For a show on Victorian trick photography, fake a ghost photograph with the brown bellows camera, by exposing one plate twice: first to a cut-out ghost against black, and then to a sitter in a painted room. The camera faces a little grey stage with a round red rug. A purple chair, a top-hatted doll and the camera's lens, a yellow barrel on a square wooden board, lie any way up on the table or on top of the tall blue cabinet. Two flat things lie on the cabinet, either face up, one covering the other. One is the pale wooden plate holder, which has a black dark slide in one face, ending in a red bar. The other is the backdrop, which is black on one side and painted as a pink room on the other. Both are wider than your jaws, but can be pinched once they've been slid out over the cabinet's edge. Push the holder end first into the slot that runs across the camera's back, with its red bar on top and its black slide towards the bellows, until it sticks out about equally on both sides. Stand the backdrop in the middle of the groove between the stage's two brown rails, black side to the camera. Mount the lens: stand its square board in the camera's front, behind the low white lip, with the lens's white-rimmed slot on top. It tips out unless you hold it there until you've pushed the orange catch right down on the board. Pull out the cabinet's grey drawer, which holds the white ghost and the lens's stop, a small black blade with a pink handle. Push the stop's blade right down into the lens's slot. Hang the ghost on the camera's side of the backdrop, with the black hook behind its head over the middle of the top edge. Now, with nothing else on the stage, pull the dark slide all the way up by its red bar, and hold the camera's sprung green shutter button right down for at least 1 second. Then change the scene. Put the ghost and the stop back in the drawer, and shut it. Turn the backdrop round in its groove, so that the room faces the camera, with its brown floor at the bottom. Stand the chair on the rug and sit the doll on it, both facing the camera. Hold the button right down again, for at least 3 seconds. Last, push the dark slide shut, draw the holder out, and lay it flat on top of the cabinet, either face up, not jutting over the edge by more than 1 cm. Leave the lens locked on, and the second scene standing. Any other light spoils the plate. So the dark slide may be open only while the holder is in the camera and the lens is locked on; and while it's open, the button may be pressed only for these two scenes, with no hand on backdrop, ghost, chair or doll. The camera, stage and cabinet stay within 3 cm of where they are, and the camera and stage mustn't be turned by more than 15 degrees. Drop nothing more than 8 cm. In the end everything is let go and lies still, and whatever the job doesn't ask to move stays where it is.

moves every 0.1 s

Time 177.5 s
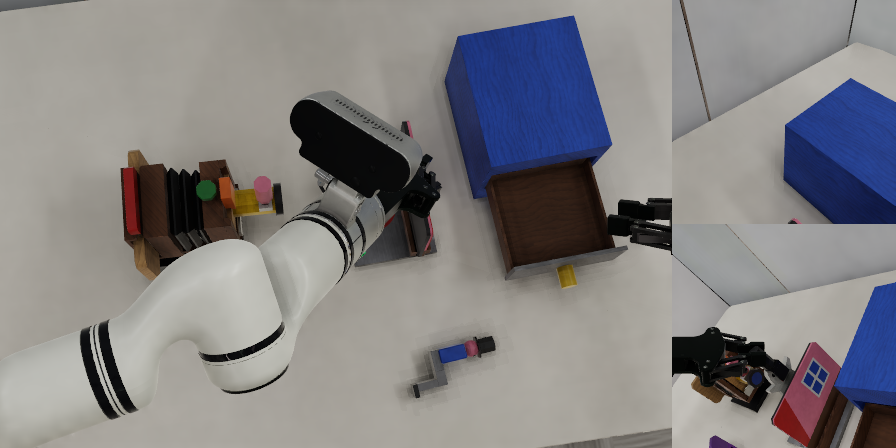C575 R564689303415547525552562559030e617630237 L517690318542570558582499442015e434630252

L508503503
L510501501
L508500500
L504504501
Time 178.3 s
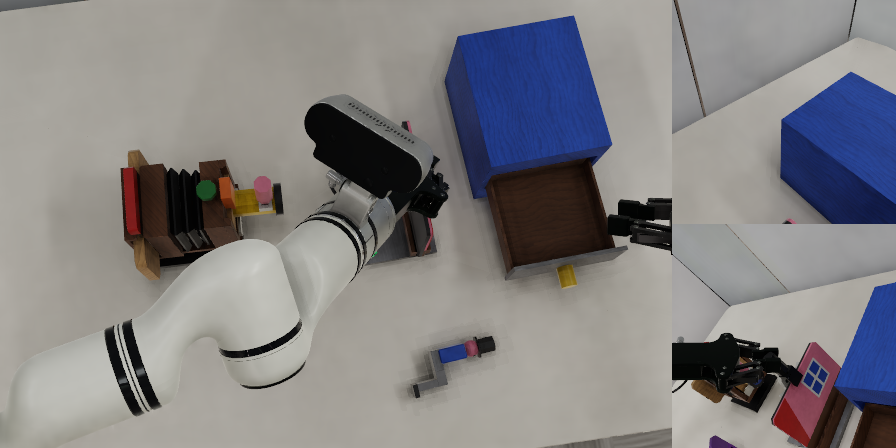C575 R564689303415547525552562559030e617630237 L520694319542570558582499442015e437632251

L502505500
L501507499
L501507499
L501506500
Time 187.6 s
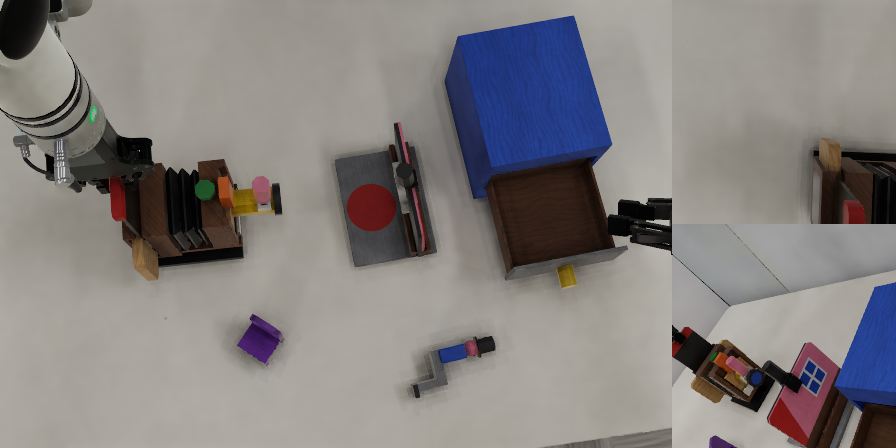C575 R564689303415547525552562559030e617630237 L448685310500600500599500513019e429604261

L500489499
L500476499
L502475502505500500500
L504482502510500500500
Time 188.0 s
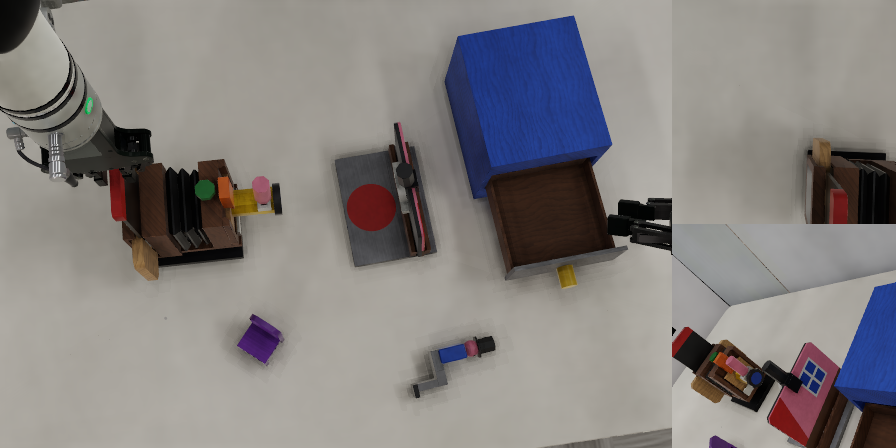C575 R564689303415547525552562559030e617630237 L450678310500600504599499513019e427602260

L501488500511500500500
L500488501511500500500
L507492503513500501500
L515497504515500502500
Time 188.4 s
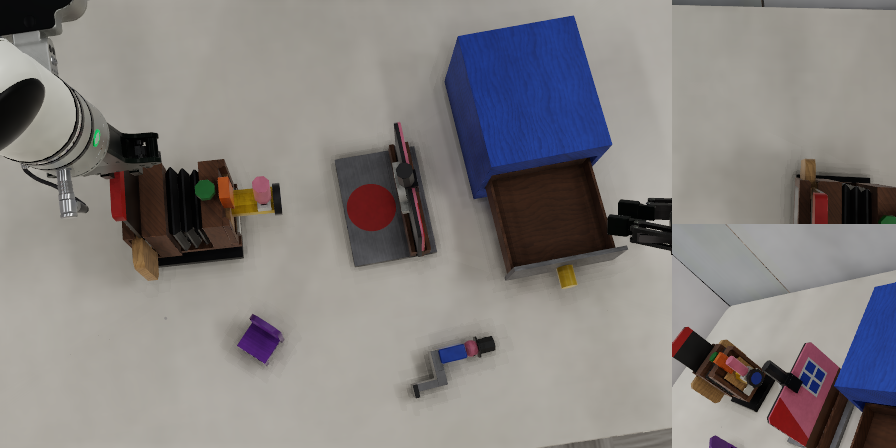C575 R564689303415547525552562559030e617630237 L453674310499598521599498513019e419605255

L521506504515501503482
L524514504515501503482
L524522504514501503491
L520525504512501503500
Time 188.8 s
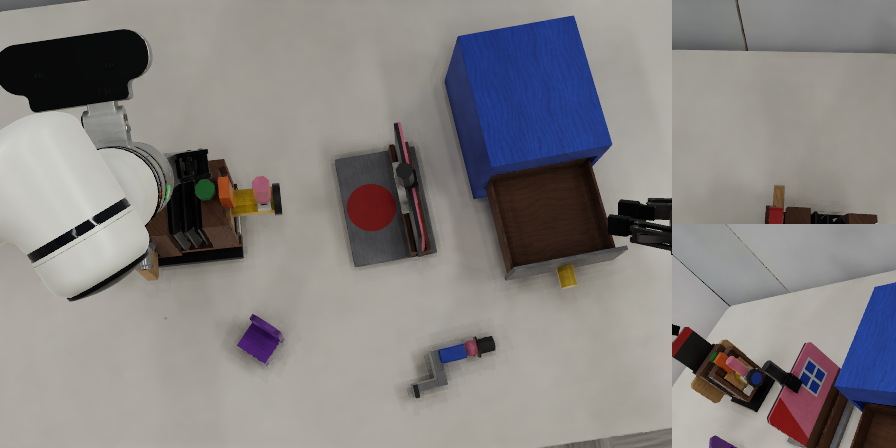C575 R564689303415547525552562559030e617630237 L461680313494591541599500514000e420612254

L516522504510500502500e511528496
L512518503508500501500e507524494
L507517501505500500500
L504514501504500500500
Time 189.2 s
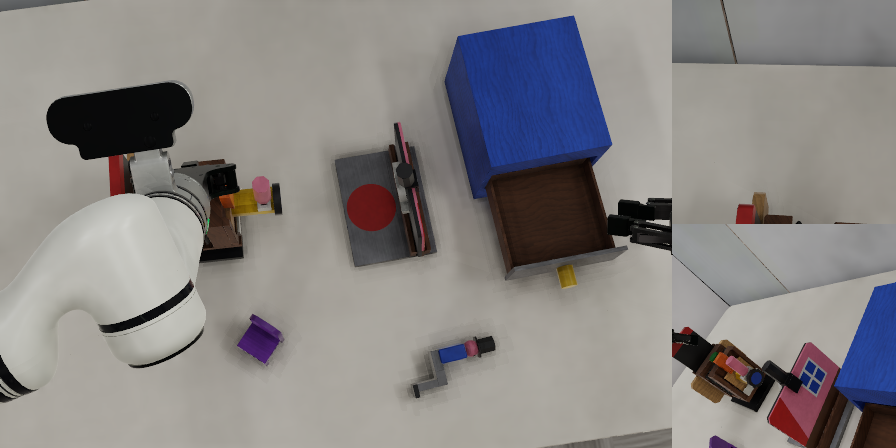C575 R564689303415547525552562559030e617630237 L465687314493586550599500514000e423620252

L503511502504500500500
L504509501503500500500
L503507501503500500500
L502506501
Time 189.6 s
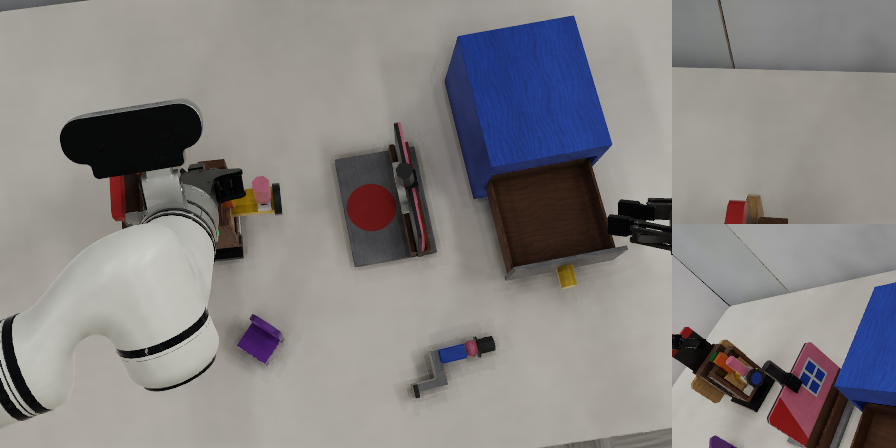C575 R564689303415547525552562559030e617630237 L466691315493584554599500514000e423623251

L502506500502500500500
L502506501503500500500
L502506500
L501503500
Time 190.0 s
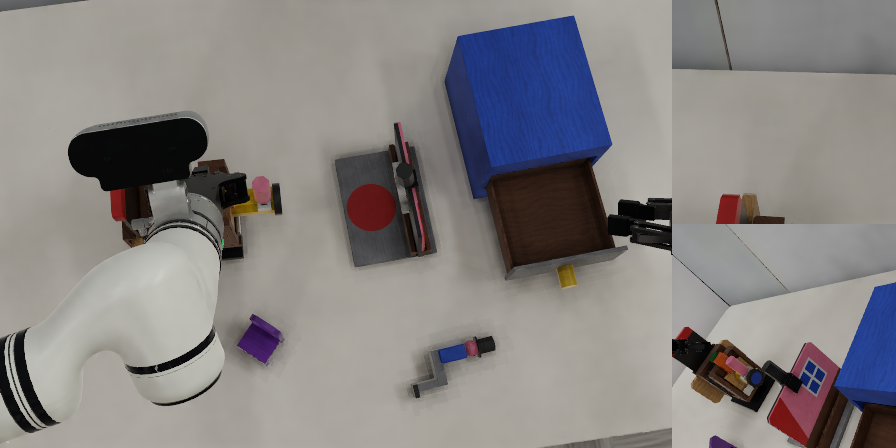C575 R564689303415547525552562559030e617630237 L466693315493582557599499514000e423625250

hold
hold
hold
L499504500
L499508500500499501500
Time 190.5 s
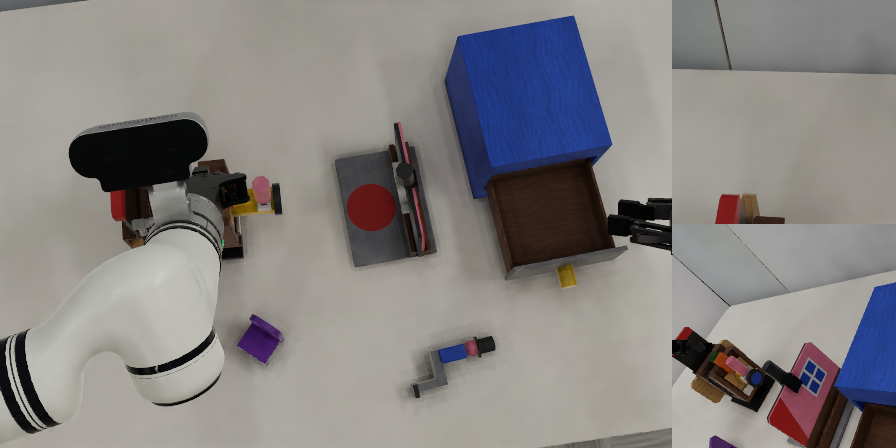C575 R564689303415547525552562559030e617630237 L466694315492582557599499514000e423626249

L499509499
L500507500
L500507500
L500505500
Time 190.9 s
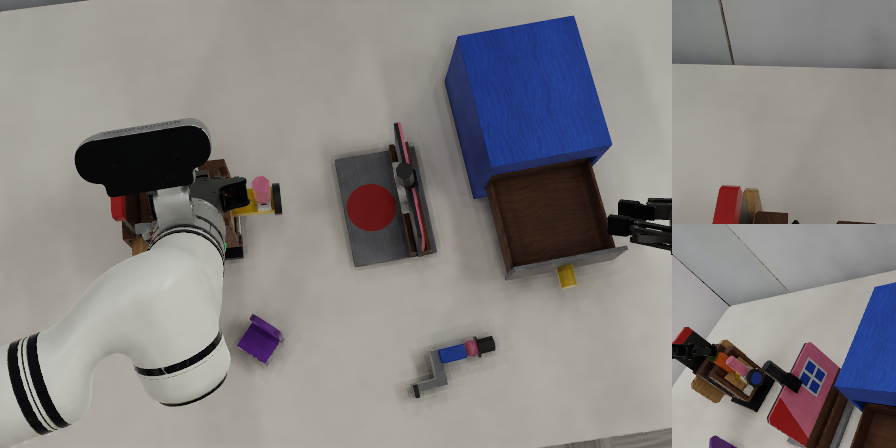C575 R564689303415547525552562559030e617630237 L466697315491582557599500515000e424627249

L501505499
L500506499
L500505499
L500503499
